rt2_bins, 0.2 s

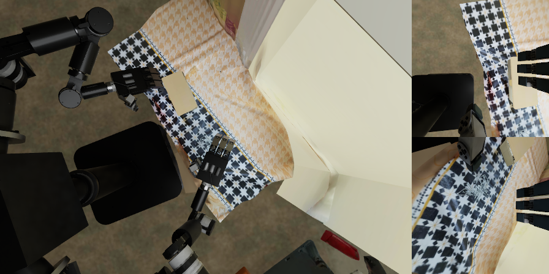R 523 -76 127, 4 4 -100, -99 -13 -4, 114, tips -112 -42 144, -160 -172 129, -135 -194 129, -108 -212 122. L 323 285 162, -37 -9 -92, 71 62 -34, 114, tips -113 42 144, -161 173 125, -135 195 125, -108 213 118. Camera 519 -35 1200, 2 4 -100, 93 -37 0

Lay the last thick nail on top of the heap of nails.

1 128 128 128 128 128 128 0 128 128 128 128 128 128 128 128 128 128 128 128 128 128 128 128 128 128 0 128 128 128 128 128 128 128 128 128 128 128 128
